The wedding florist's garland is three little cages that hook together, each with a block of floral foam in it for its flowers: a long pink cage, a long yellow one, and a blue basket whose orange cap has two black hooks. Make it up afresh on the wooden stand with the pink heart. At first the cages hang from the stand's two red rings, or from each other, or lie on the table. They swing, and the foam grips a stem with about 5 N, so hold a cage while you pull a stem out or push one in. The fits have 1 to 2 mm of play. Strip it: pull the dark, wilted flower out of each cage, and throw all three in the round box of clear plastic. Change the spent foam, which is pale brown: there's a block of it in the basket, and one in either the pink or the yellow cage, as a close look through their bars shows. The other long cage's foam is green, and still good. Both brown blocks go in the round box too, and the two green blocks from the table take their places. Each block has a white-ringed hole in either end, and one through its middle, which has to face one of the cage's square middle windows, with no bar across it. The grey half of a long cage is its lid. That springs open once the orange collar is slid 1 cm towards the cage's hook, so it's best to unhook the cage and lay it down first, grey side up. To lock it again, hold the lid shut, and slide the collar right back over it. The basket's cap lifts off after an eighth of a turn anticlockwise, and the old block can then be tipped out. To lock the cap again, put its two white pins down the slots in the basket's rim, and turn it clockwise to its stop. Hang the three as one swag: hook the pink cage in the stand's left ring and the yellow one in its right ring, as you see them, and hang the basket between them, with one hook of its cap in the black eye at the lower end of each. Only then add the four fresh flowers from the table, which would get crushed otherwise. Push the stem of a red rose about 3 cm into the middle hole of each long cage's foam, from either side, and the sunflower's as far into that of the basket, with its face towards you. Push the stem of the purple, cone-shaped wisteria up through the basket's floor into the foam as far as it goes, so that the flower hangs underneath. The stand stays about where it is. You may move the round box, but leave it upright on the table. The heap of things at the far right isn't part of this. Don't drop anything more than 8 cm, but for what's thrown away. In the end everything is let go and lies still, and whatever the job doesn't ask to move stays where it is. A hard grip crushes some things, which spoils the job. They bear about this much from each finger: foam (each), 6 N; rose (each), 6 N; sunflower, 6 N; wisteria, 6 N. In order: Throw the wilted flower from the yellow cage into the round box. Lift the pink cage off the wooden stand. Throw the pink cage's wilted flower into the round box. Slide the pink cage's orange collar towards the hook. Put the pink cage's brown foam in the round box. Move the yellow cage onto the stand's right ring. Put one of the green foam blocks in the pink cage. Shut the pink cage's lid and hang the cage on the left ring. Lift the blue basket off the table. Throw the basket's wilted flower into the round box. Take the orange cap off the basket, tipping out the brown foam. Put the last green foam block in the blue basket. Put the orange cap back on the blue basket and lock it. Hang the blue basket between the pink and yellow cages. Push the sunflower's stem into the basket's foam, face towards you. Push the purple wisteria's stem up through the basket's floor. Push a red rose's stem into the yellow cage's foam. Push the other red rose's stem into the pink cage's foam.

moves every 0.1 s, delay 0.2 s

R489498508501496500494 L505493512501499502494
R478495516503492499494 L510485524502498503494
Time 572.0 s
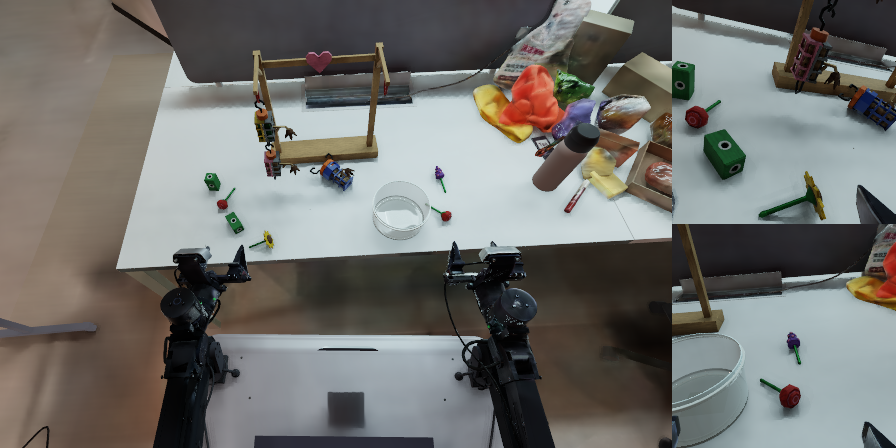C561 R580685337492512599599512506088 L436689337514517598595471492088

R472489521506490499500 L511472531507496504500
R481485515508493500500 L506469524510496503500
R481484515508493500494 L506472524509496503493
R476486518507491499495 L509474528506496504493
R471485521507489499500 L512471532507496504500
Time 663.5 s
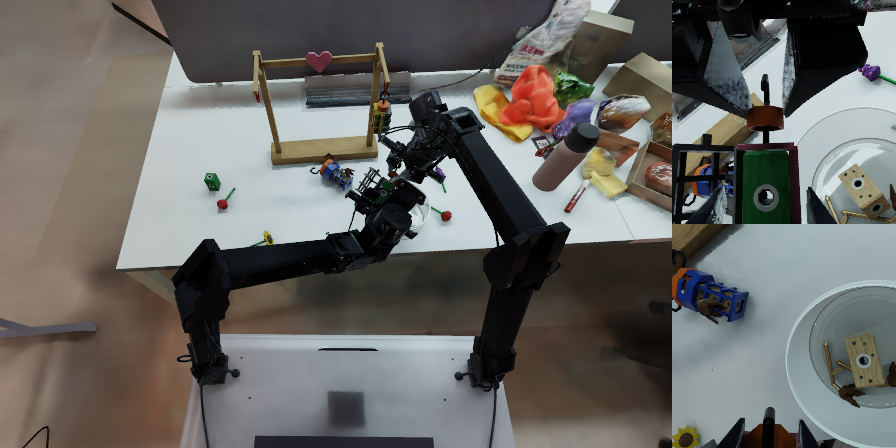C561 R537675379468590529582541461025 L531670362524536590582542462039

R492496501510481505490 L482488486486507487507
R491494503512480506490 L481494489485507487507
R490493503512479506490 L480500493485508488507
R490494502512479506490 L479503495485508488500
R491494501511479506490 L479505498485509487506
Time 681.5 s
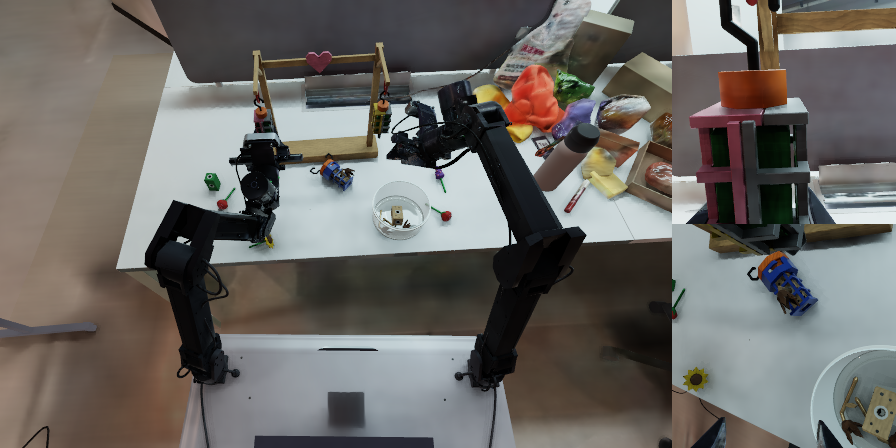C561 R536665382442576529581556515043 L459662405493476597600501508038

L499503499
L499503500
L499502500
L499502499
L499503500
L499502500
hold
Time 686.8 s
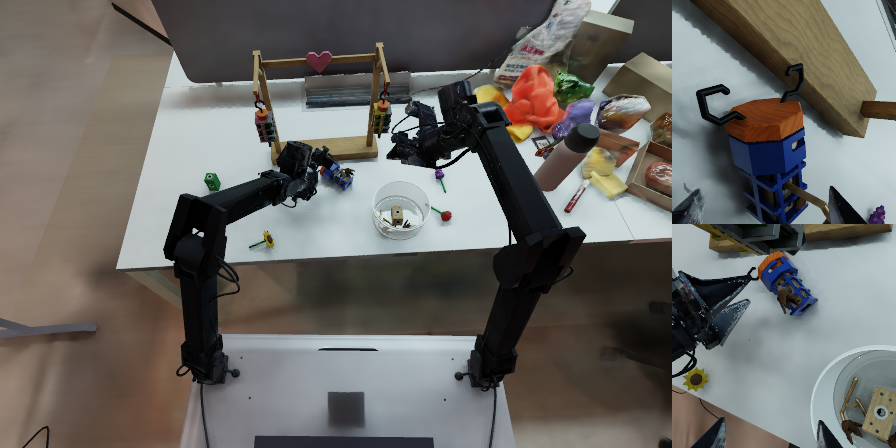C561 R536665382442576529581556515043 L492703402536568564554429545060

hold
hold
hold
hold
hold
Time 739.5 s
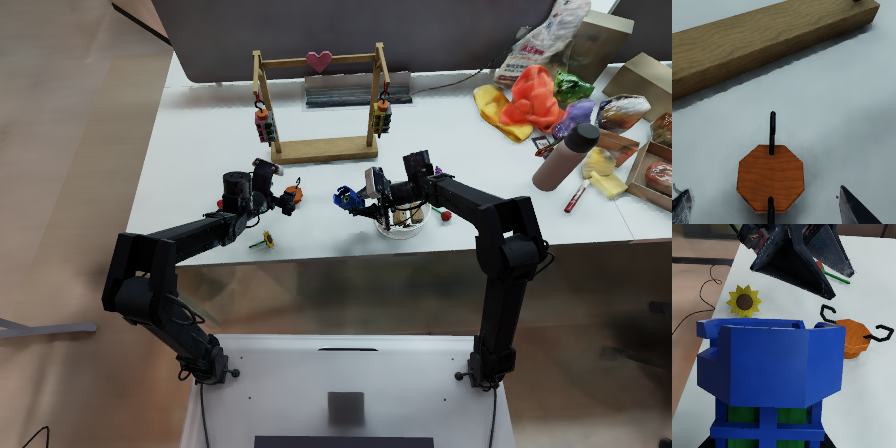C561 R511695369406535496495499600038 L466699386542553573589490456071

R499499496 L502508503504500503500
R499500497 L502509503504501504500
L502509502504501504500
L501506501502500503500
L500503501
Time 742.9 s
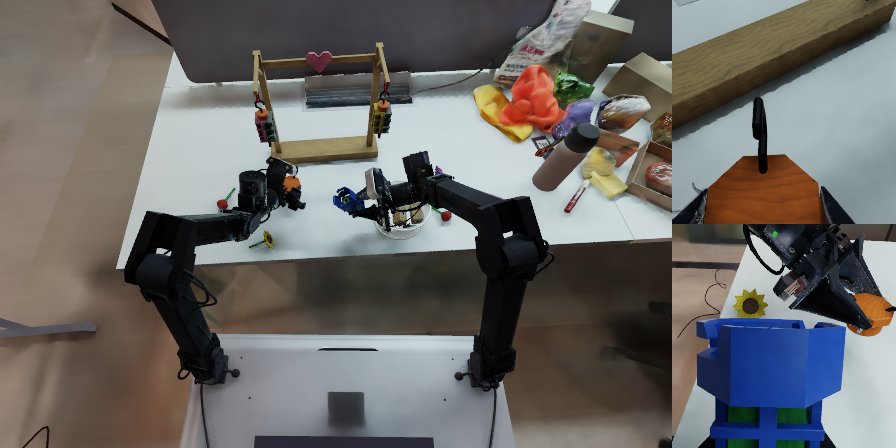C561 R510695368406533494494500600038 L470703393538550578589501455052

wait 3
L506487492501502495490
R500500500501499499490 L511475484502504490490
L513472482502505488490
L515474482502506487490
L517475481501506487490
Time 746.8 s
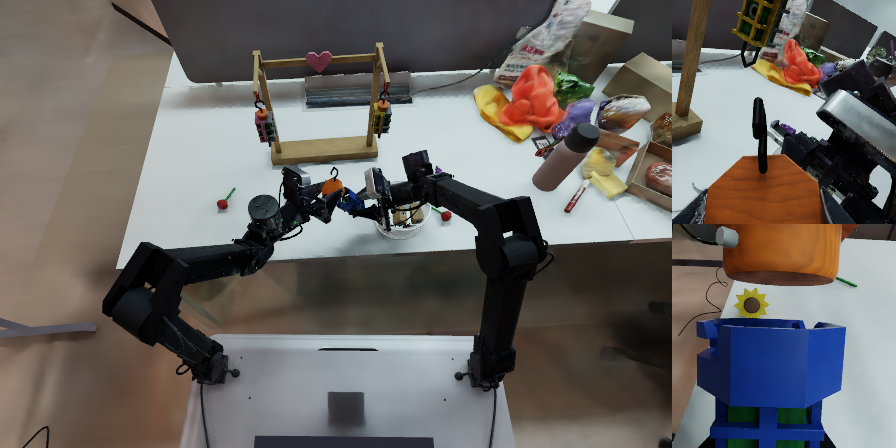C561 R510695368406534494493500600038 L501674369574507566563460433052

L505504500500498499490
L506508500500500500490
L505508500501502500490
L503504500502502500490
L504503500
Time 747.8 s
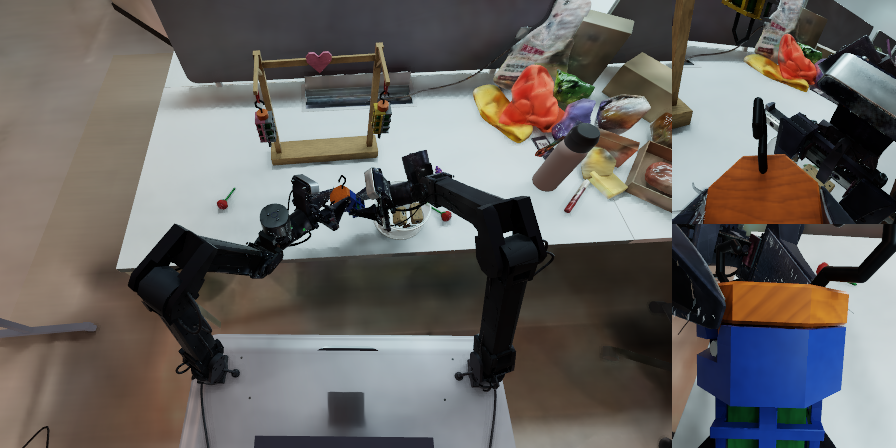C561 R511695368406535494494500600038 L505681369575505565561460432052

R499498499 L502500496512517502490
R500498499 L502500496512518502490
R500498499 L502500496512518502490
R500498499 L502500495512517502490
L501500496512516502490
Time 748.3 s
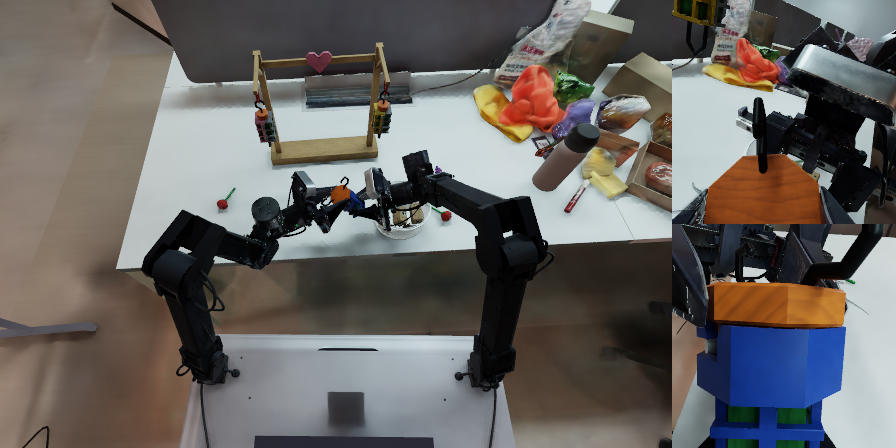C561 R511695368406535494494500600038 L505681369588497546544473414052

L500501496512516502490
L500502496512516502490
L500502496511516502490
L500502497511516502490
L500502497511516502490
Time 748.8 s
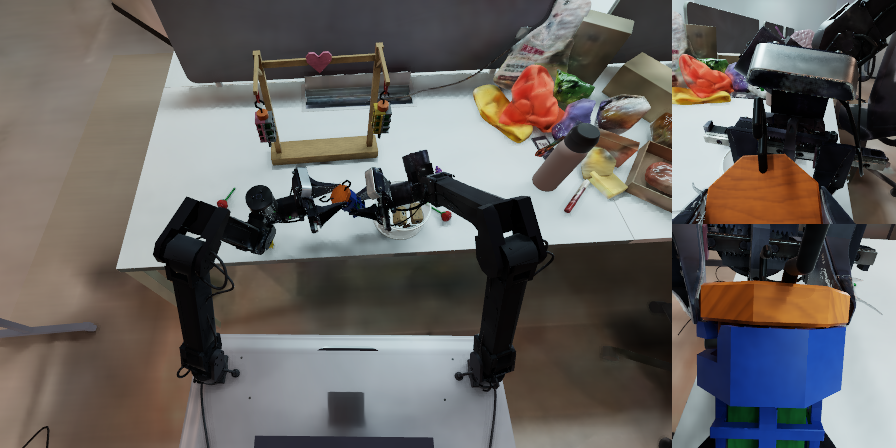C561 R511695368406534494493500600038 L506680368597492521521491403052

L499503497511516502490
L499503497506510501490
L499502496503505501490
R498500496 L499501494502505501490
R498499496 L500502494502505501490
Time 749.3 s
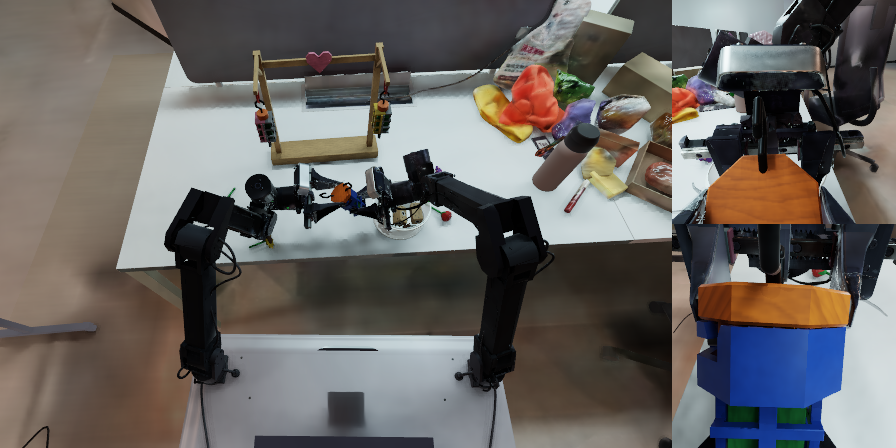C561 R511695369406535495494498600038 L506680369600491503503504400052

R498499497 L500501494502504501490
R498500497 L499501494502504501490
R499499497 L499502495501503501490
R499499497 L500501495501503501490
R500499498 L500501496501503501490
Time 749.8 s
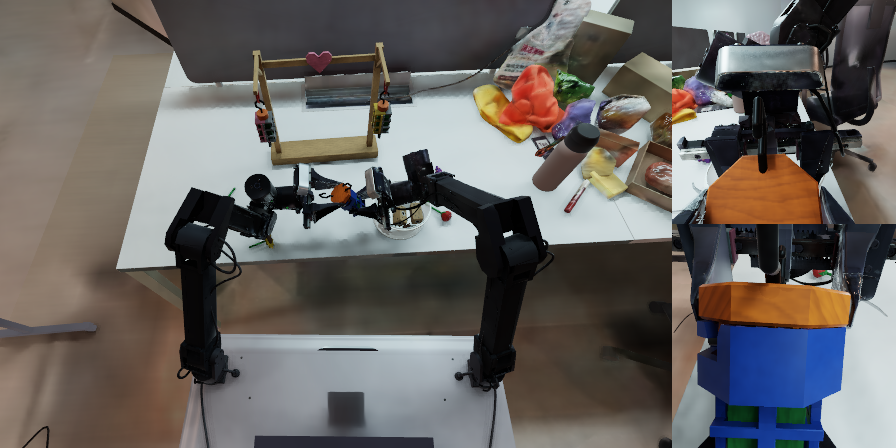C561 R511695369406535495494498600038 L506680369600491501502504400052

R500499498 L500501496
R500498498 L500501496
R500498498 L500500497
R500499499 L500500497
L500500497
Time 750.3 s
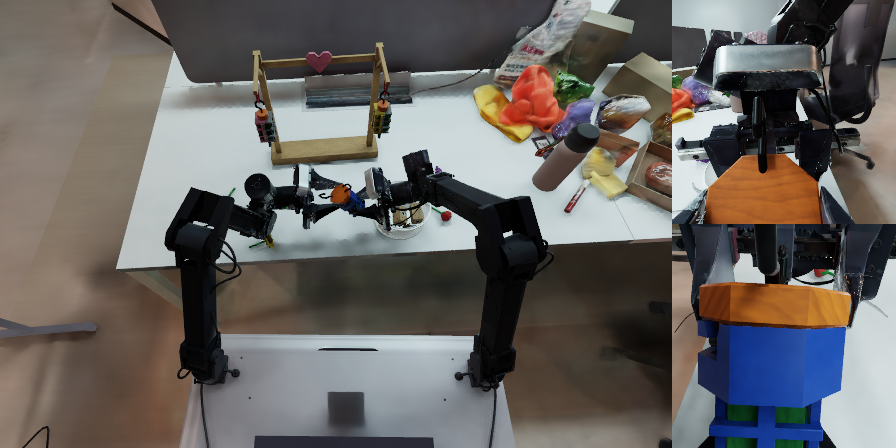C561 R511695369407535495494498600038 L506681368600492500501505400052

R500498499 L500500498
hold
hold
hold
L500501499500500500520
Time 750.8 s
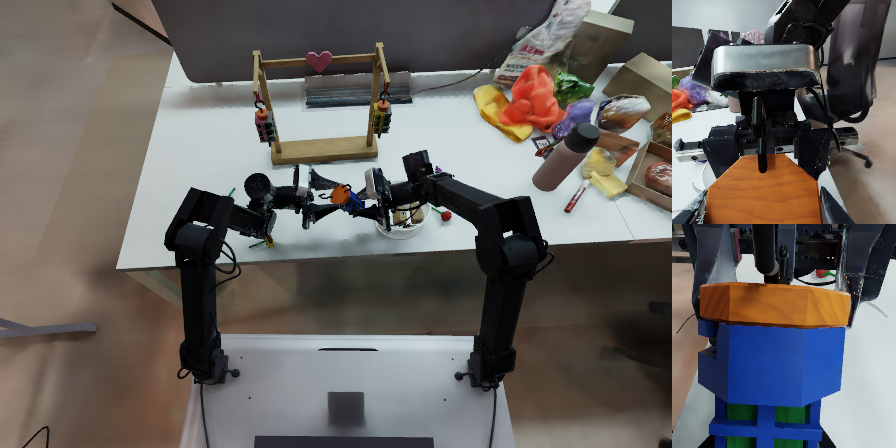C561 R511695368406535494493499600038 L506680368600492499500505400052

L500500499500500500520
R500500502 L500500501499499500516
R503509511504505494490 L501497514497491498500
R504510512504506494490 L501497515497491498500
R503508510503505494490 L501497512497492498500
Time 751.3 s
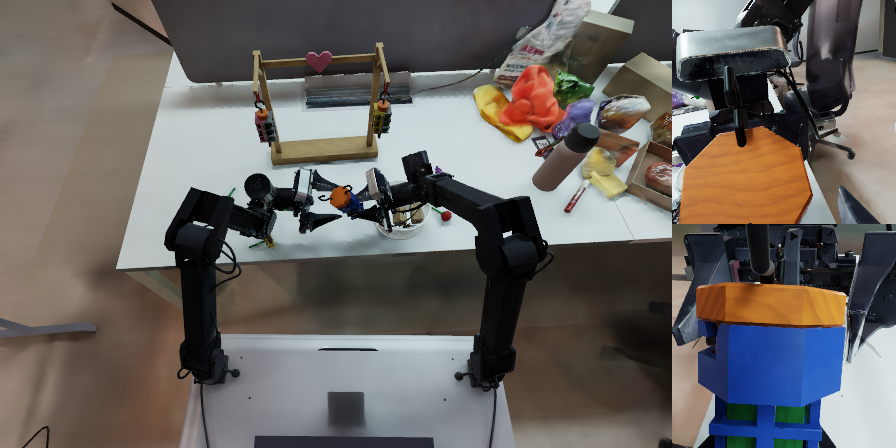C561 R510692365405529489489502599038 L506681364599494491491508401070

R502506507502504496490 L500498509498495499500
R502503504501502498490 L500498505499497499500
R501501503 L500499503
L490496502
L480493501
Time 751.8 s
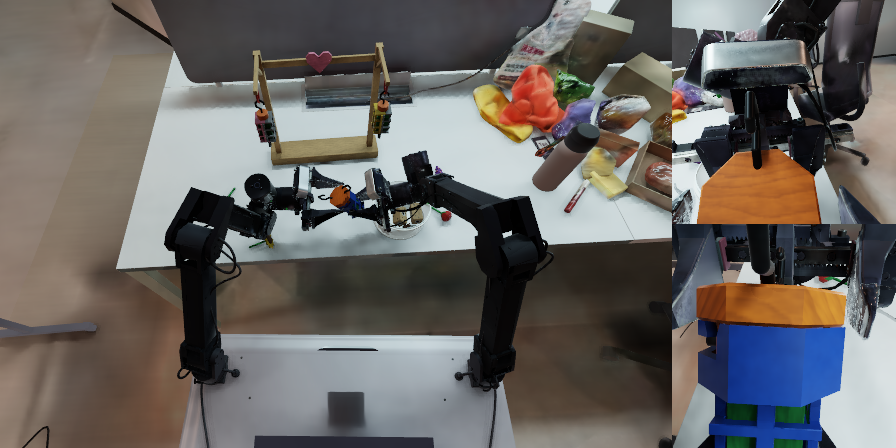C561 R510695368406533493493500600038 L506681367600492498498506400070

L473491500
L472491499
R506496495503507501490 L483495497
R512492490506514503490 L494498496
R512486494509518505490 L500500497
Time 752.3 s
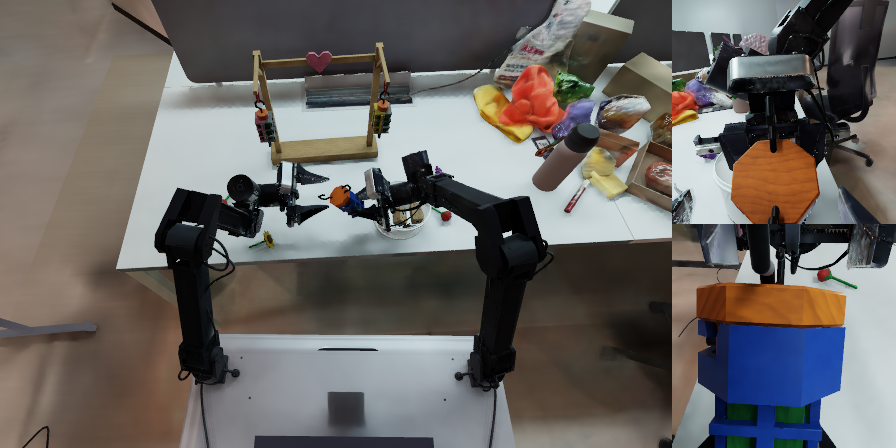C561 R511695367406534495494499600038 L496678368600491500500507400070

R510484502511519506490 L500500498
R507485507510520505490 L502499500496494499500
R505484510509520505490 L504497501493487497500
R501483514510520506490 L506496505492481495500
R498484517510520506490 L506497508492480495500
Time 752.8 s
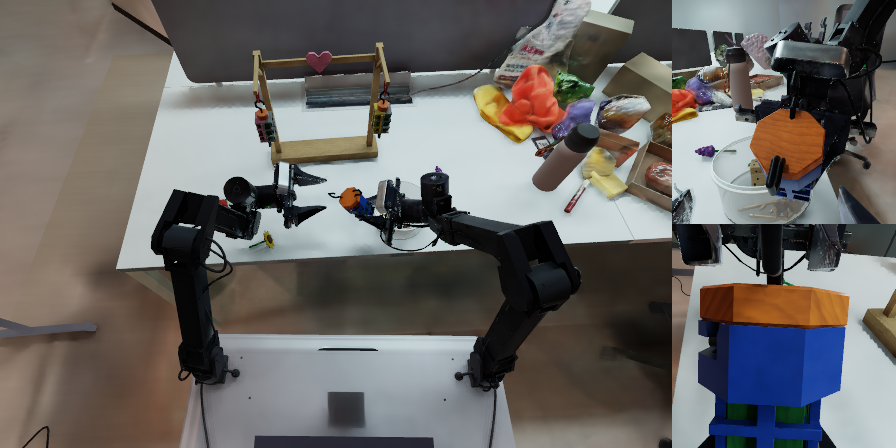C561 R516691364407528524521488597038 L496677367600491503503502400070

R495483523510520506490 L505497508491480495500
R494482527510520506490 L504497508491480495500
R497488520507514504490 L501498506495487497500
R497491518505511503490 L500498505496490497500
R495490518505510504490 L501499503496491498500
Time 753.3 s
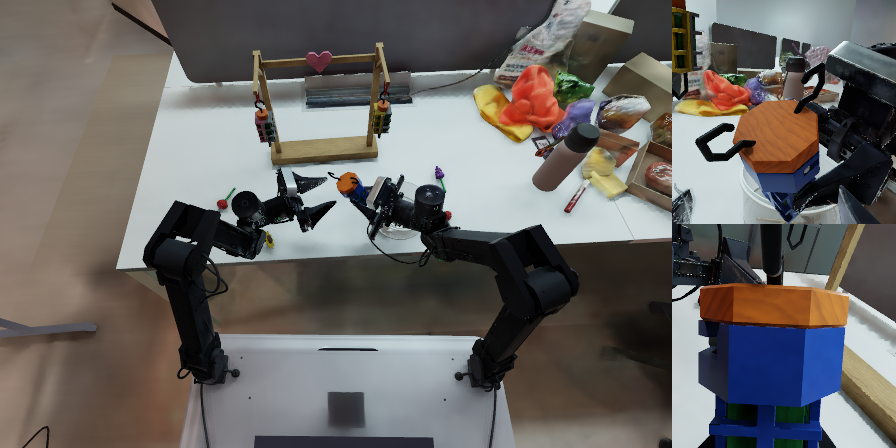C561 R513685372416517551548477585038 L499675368593486533532488406070

R494490517505510504490 L501499503496491498500
R496491515505509503490 L501499503497493498500
R498491513505507503490 L500500503497494498500
R499493511504506502490 L501500502498495499500
R500494507503504502490 L502498503495490497500
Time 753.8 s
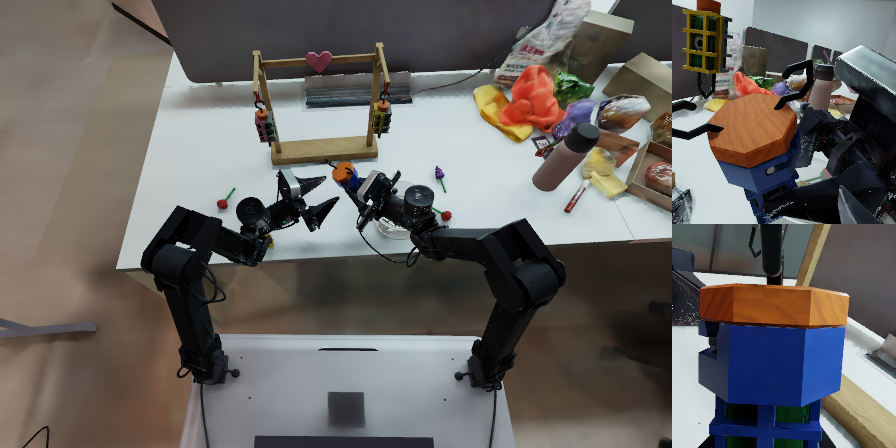C561 R511683377422512561557475578038 L499675370588485545543483411070

R501495505502503502490 L503498504493485496500
R501495503502502502490 L503497505491481495500
R501495503502502501490 L502498506490480495500
R501495503502502501490 L500499505493487496500
R501496503502502501490 L498502504497494499500
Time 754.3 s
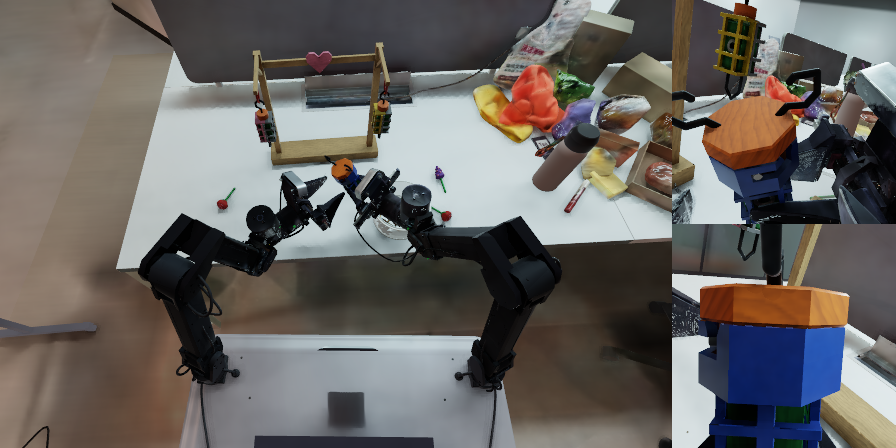C561 R510683379424510564560474576038 L501673370576486564559473424070

R501497502 L499502502
R501498501
hold
hold
hold
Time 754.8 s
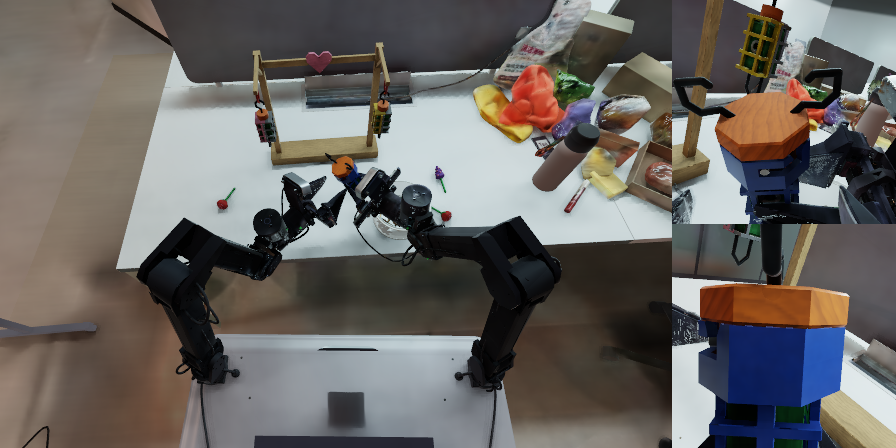C561 R510682380425509565561473574038 L501674371570488570564468431070

L505498506500500499500
L511497511
L513499514500499499500
L513502511
L510502509
L506502506
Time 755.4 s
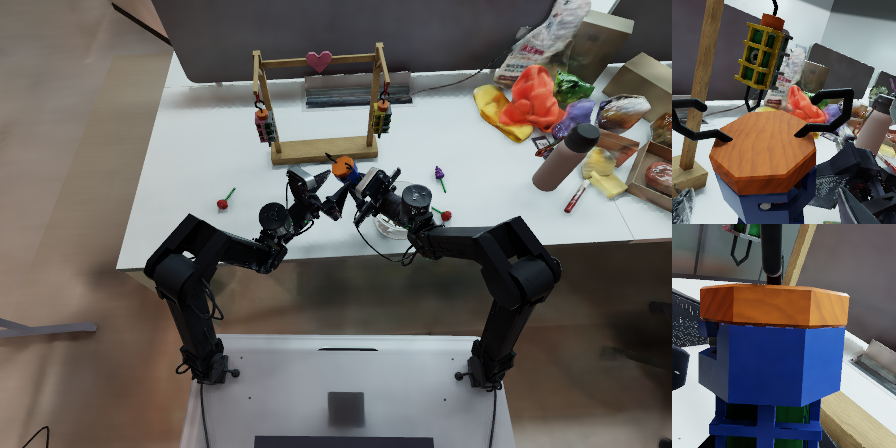C561 R511682380425508566562473574038 L504672375569486571565468431070

L505502505499500499500
L506502505
L507501505
L507500505
L507501506
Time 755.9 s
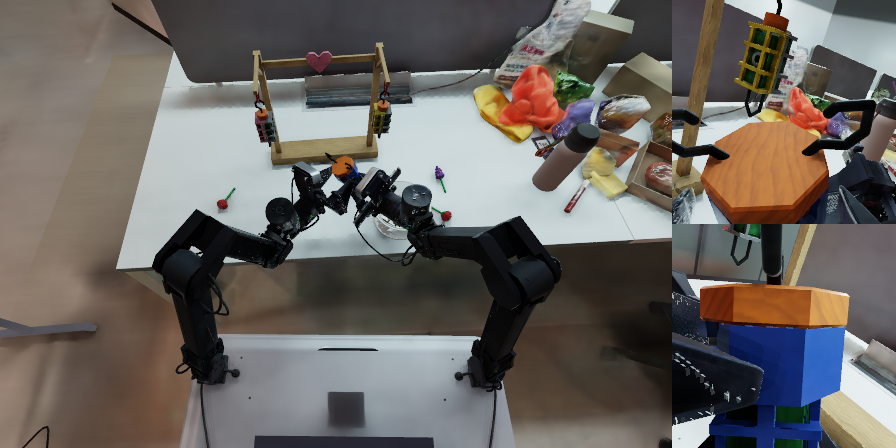C561 R511682380425508566562473574038 L507672379569485571565467431070

L506503504
L504503502499500500460
L502503500499500500460
L501502500500500500460
L500503501500499500460
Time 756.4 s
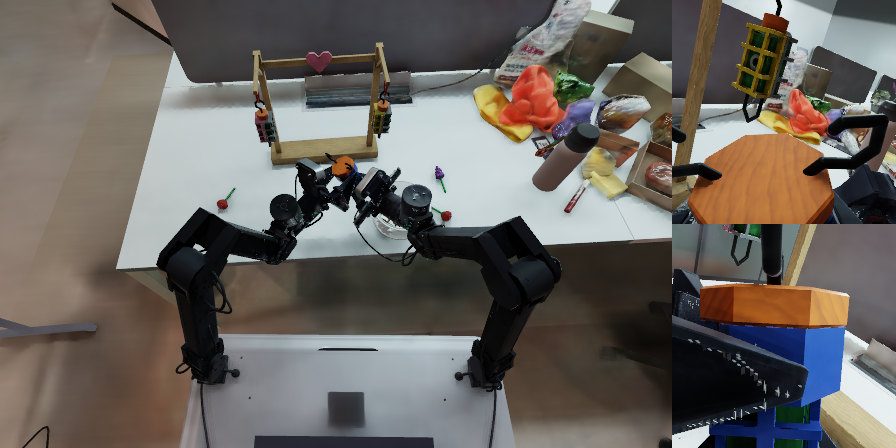C561 R511682380425509566562473574038 L509671380569485571565467431057

L500503501499499500460
L500502501499499500460
L500502501
hold
hold
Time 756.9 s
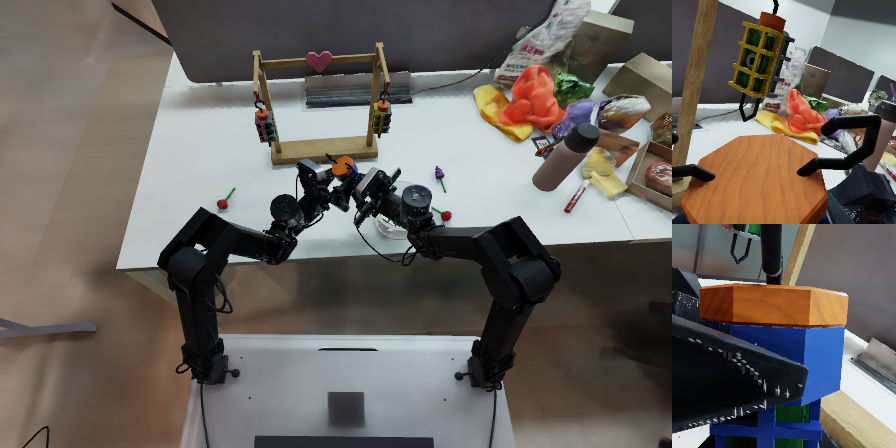C561 R511682380425509566562473574038 L509671380569485571564467431052

L500502501
hold
R499499500500500501520
R499499500500500501520
R499498500500500500516
R500503500 L501494498502502499490
R501505500 L501492497503502499490
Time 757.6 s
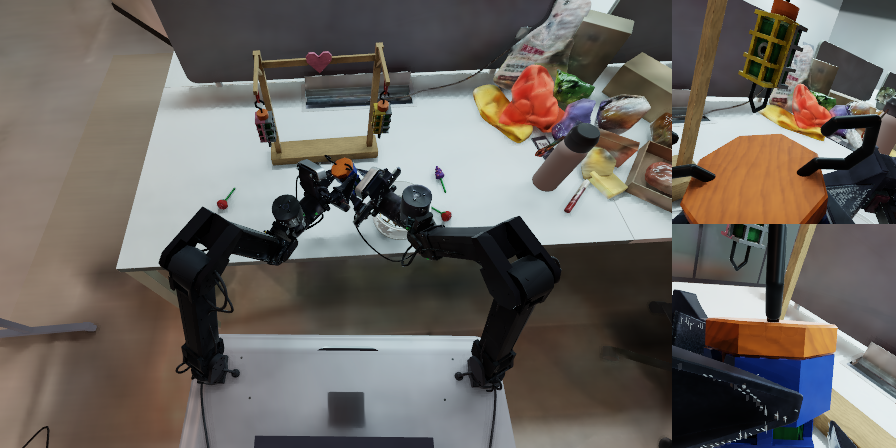C561 R510681380425507566562473574055 L509674381567488573566465433052

R501503500 L501493498503502499490
L500494499
L500496499
L500498500
R509499493 L500498500
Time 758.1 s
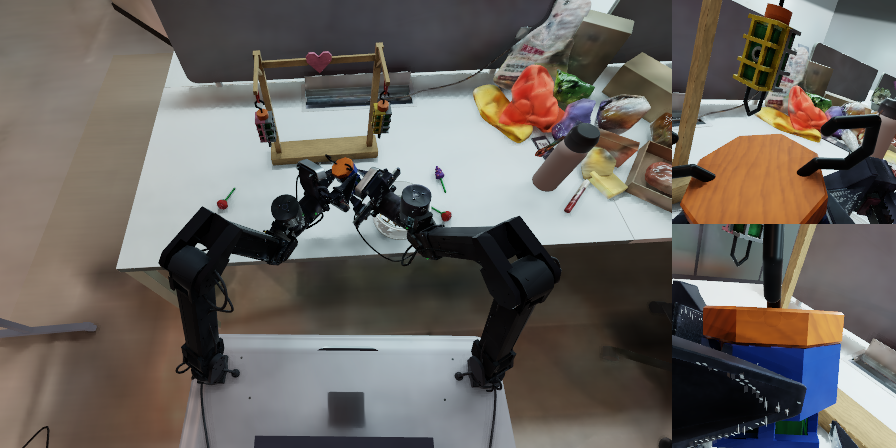C561 R510682380425509566562474574056 L509673381568486572565466432052

R517499485
R520498481
R520497481
R516487497498507503500 L487504505499493503490
R512477514496514505500 L474509510497486507490
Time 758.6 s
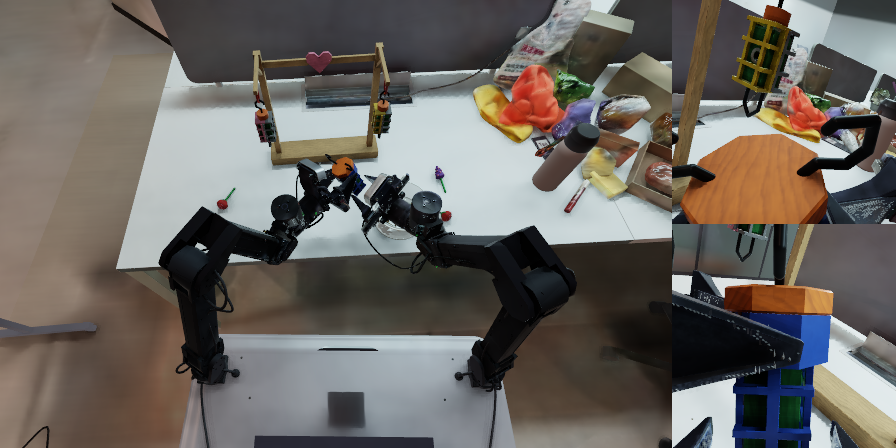C561 R515682375425510566562474574056 L509673380569486571564466431052

R512474525493520505500 L465515514496481509490
R512476525491521505500 L462520516495479510490
R513479524490521505500 L463520516495480511490
R513479524491521505500 L464519515495480511490
R513479523491521506500 L464519514495481511490
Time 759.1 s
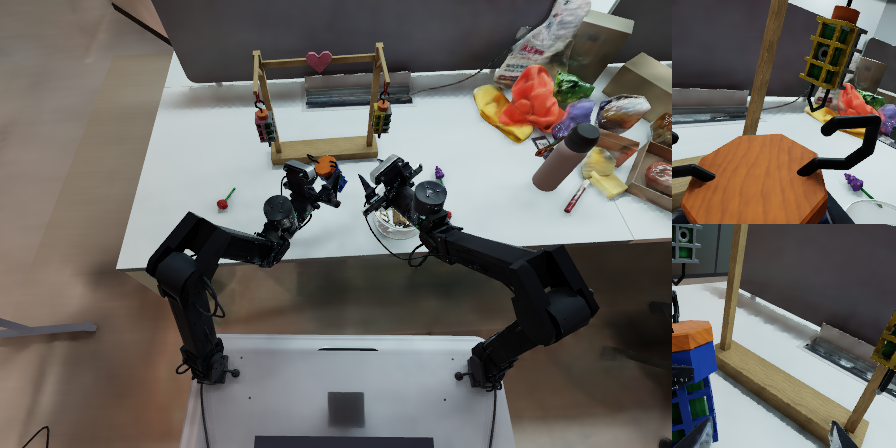C561 R522669382442510581579482559056 L496676385552494585581471449052

R514478523491521506500 L463520513495480511490
R514478523491522506500 L463519513495480511490
R514479523491522505500 L462518513495480510490
R513483522490521505500 L462518513495480510490
R514483522490521505500 L463517513495480510490
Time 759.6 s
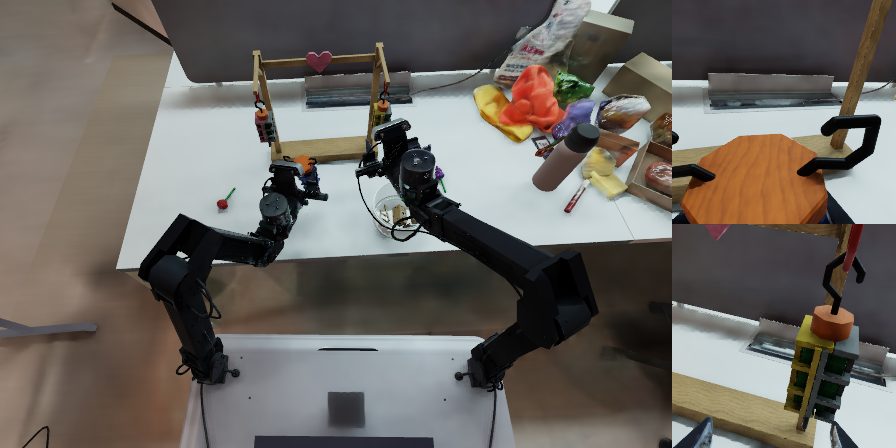C561 R527656393471516594595494530056 L480682390525506597596483477052

R509493513493514503500 L465518512494481511490
R505503504496506501500 L468519510494483510490
R501507501 L475516507495487508490
R500504501 L486510510497493505490
R500503501 L494505513498497503490
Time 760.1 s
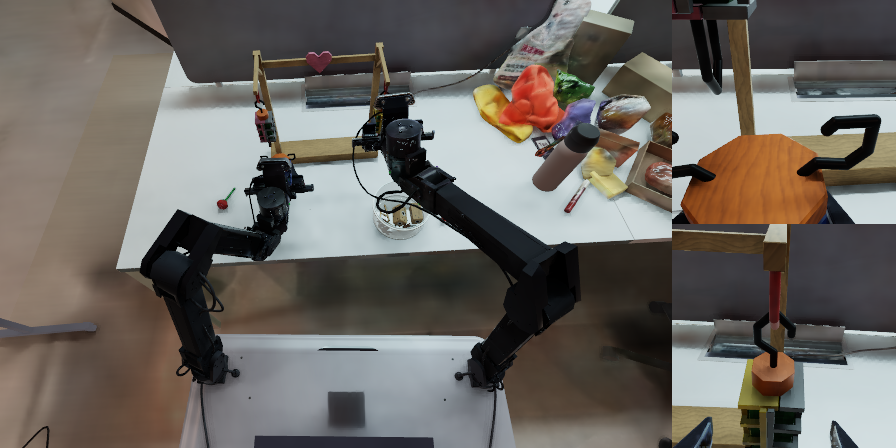C561 R531649400490524597599500510056 L466686396498512599600495503052

R500503501 L498503513
R500502501 L499505507
L499506506
L499506507
L500506508
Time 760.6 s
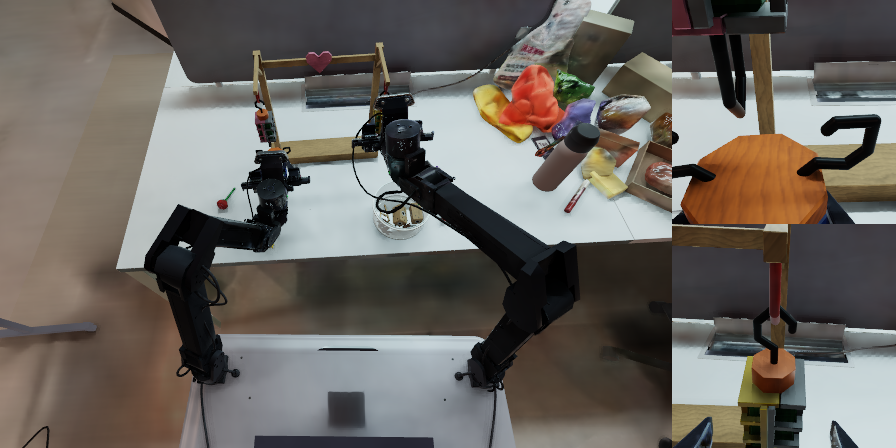C561 R530650400490525596600500510056 L462686401491513599600498509052

L499506507
L499506507
L499506506
L500506504
L500507501
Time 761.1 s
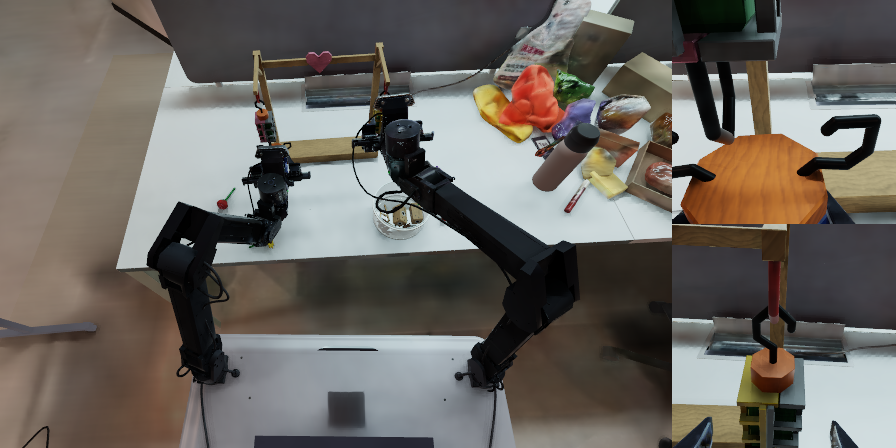C561 R531650400491525596600500510056 L462686404491513599600498509052

L500507500
L500507500
L500507500
L500507500
L499505500
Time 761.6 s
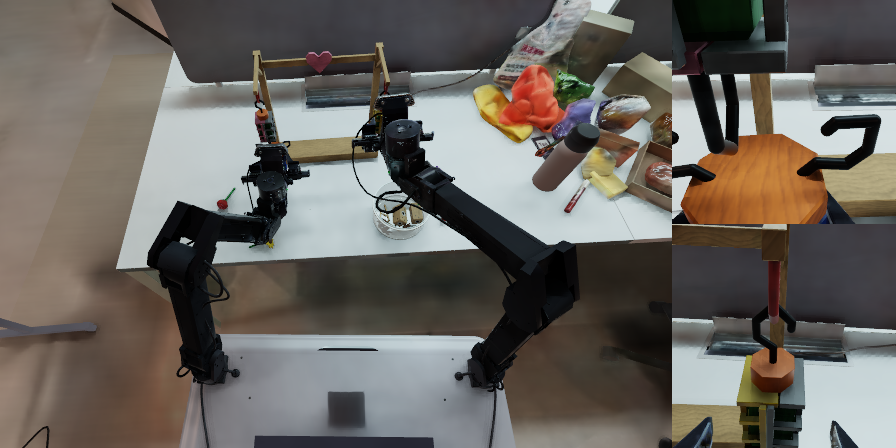C561 R531650400491525596600500510056 L461686405491513599600499509052

L500503500
hold
hold
hold
hold
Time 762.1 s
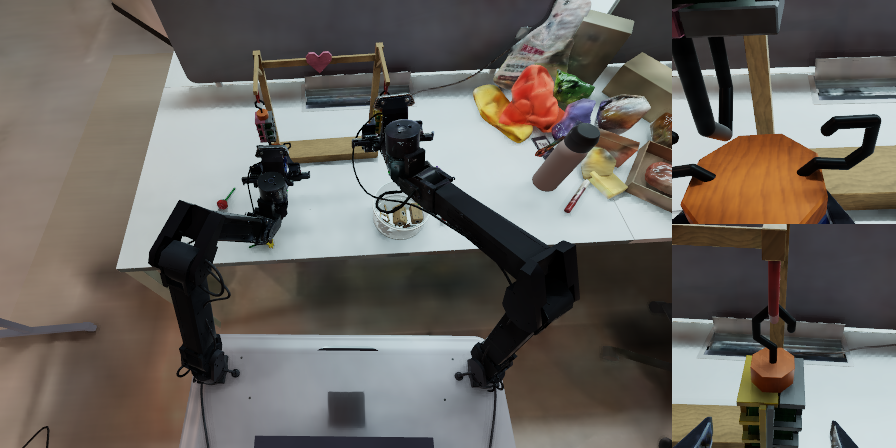C561 R531650400491525596600500510056 L461687405491515598600500509052

R500501508 L500496499501501500490
R499503516 L501492498502501500490
R498505520 L504491498
R498504520 L507491498503501500490
R497502520 L509493499
R497502520 L509492500
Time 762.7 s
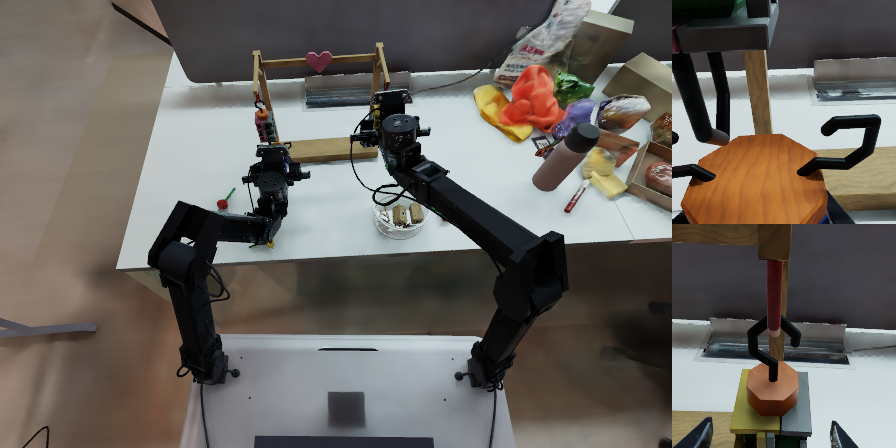C561 R530652405491525596600500509056 L462686405492514599600500508052

R499502512500499500474 L509494500
R499500504500499500474 L509498500
R499498500500499500460 L509502501
R499498500500500500463 L509503501
R499498500500499500463 L510501500
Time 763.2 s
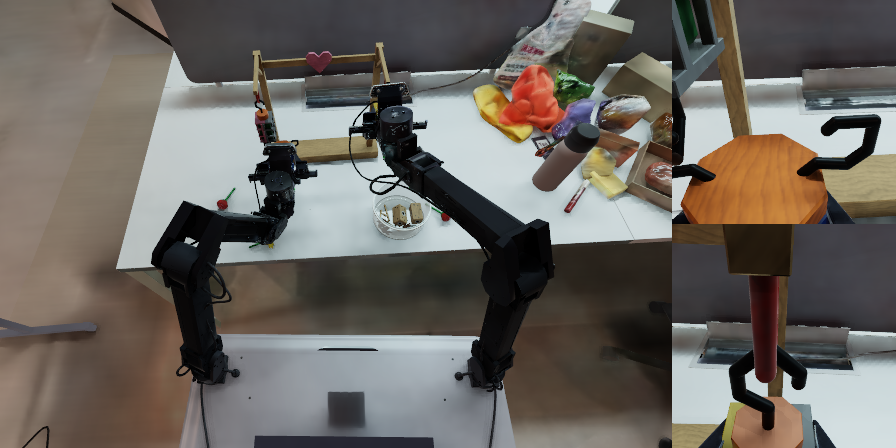C561 R529654412491525596600501509037 L467684405493512599600500507052

R500498500500500500463 L510500500
L508499500
L504500500
L504500500
L506500500
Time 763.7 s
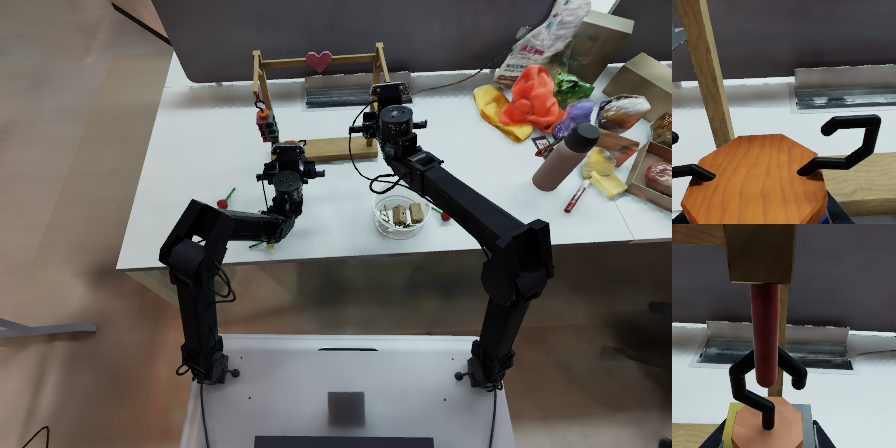C561 R529654412491526596600501509037 L472684405493512599600500507052

L508500500
L507500500
L504500500
hold
hold
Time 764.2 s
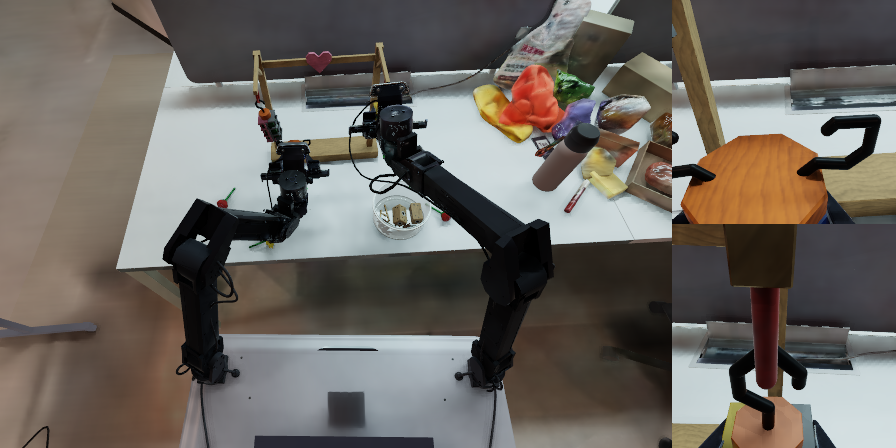C561 R529654412491526596600501509037 L474684405493512599600501507052

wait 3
R497500500500499507490 L504499500
R493499500499499515490 L509498501
R490498499499499520490 L512497501
R490498499499500522490 L512497501499501499490
R490497500500500522490 L510497501
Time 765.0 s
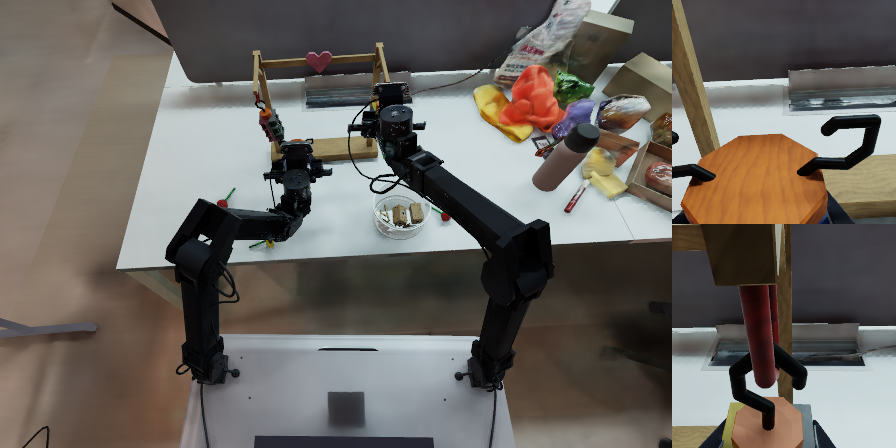C561 R528654411488526596599511509038 L477684406492512599600501508052

R491496500500500522490 L510497500
R490496499499499522490 L511497500
R490497499499499523490 L511497501
R490497499499499523490 L510496501
R490495499499500522490 L510495500
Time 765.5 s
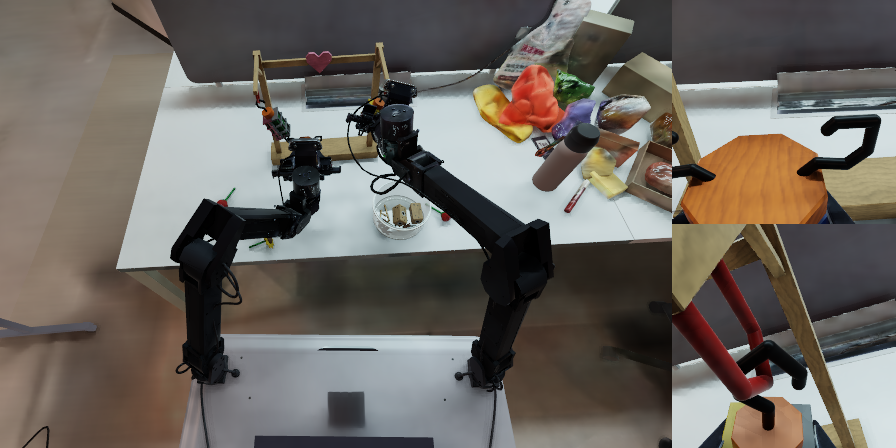C561 R524652411481523596590542508038 L482682406493512599600501507052

R491495499499500522490 L510494500
R491494499499499522490 L510495500
R491494499499499522490 L509494501
R492494499499499522490 L509494501
R492493499499499522490 L510494501
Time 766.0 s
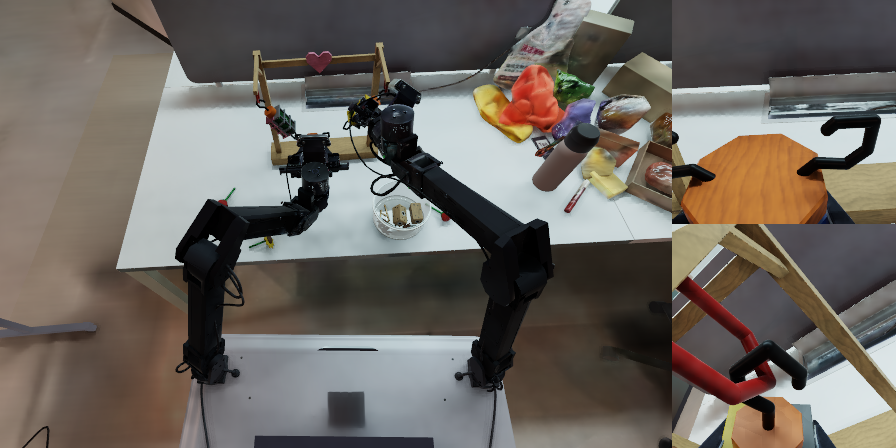C561 R521649411475518595571570506038 L487679407493512599600501507052

R492493499499499522490 L510493500
R494496499500499514490 L509493500
R497500499500500506490 L509493500
R498501499 L508492501
R498502499 L508492501
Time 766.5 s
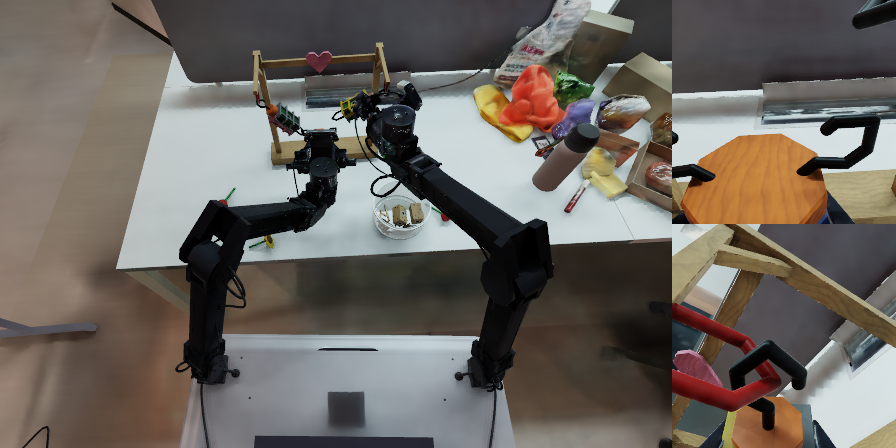C561 R518646411471512595549587504037 L491676407493512599600501507052

R499502500 L508492500
L507493500
L505494500
L505495500
L505494500
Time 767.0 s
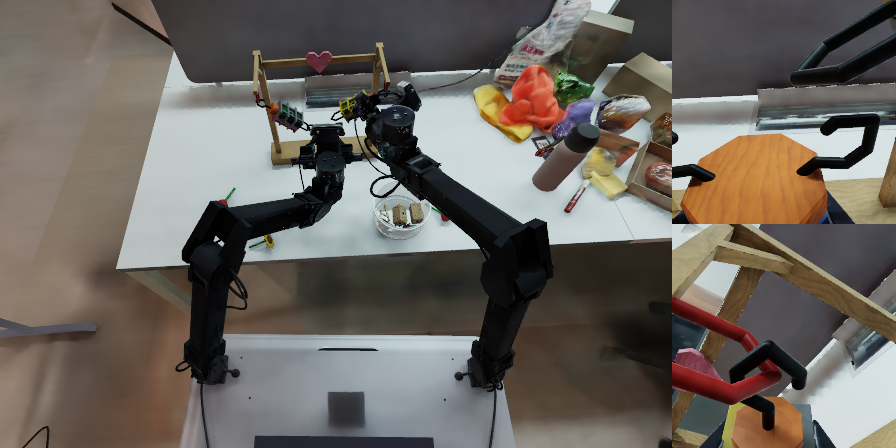C561 R518646411471512595548588504037 L495672408493512599600501507052

L505493500
L503496500
L502498500
hold
hold
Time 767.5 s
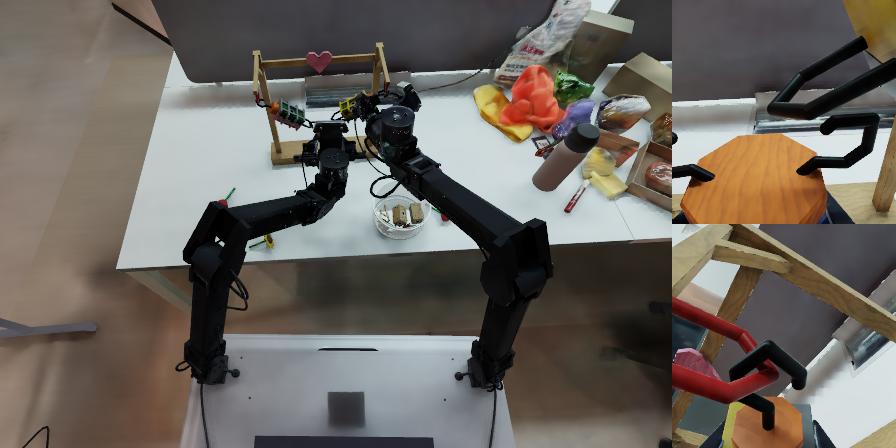C561 R518647411471511595548588504037 L496670408493512599600501507052

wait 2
R500501500500499499490 L501499499501501498490
R501502500500499497490 L502499499
R501503500500500495490 L501498499
R502503500500500494490
R503504500500500494490 L501498500
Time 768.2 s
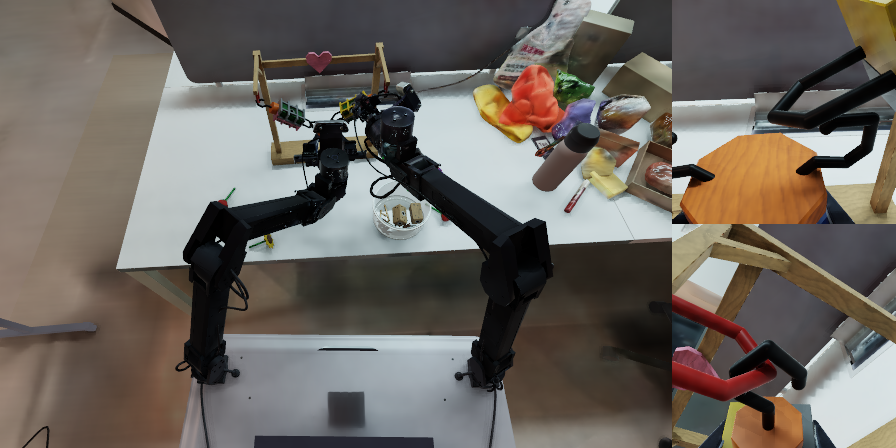C561 R518647411471512595548587504037 L497670408493512599600500507052

R502504500499500494490 L501498500
R502503500499500494490
R503503500499500494490 L501499500
R503503500499500494490 L500500499
R503504500499500493490 L499502500
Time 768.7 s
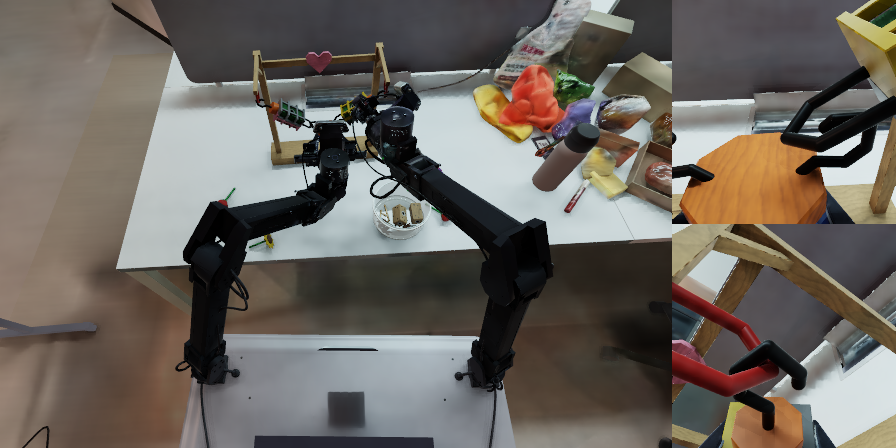C561 R518648411471513595555584505037 L497670408493512599600500507052

R503504500499500493490 L497504500
R503504500500500493490 L496506500
R502503500499500494490 L495506500501501500490
R502502500499500496490 L496505500
R502502500499500497490 L497504500
